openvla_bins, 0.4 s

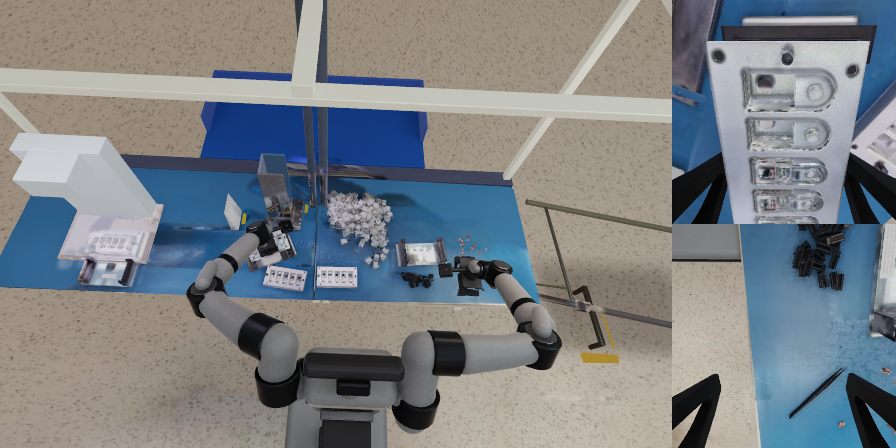R 427 201 1314, -15 46 87, 3 -88 47, 89. L -254 75 1402, 1 38 93, 39 85 -35, 76. Camera 1352, 2 -48 -88

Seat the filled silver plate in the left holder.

128 128 128 128 128 128 255 128 129 129 128 128 128 176
